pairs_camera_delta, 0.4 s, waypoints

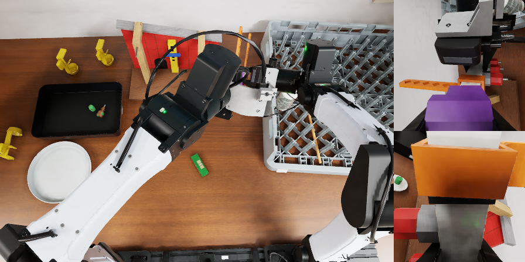R 114 -147 692, -91 -21 36, 10 -95 -29, 24. L 78 -110 565, 45 -43 78, -5 86 50, 41. Camera 792, 0 -36 -93

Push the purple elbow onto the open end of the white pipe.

R: rotation rx=+0.0 ry=+0.0 rz=+0.0 grip=-12 | L: position x=+3 y=+2 z=+18 rotation rx=-0.9 ry=-0.4 rz=-0.8 grip=-12
